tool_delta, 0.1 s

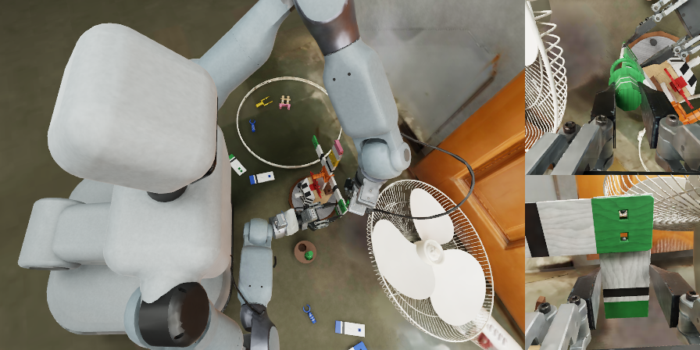R 265 1017 283, 96 8 28, 28 0 -96, 41. L 277 871 272, 6 100 -2, -94 6 35, 18. Camera 1290, 0 93 38, 100 0 0

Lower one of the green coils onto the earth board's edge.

R500500500500500500459 L501503516499501517482
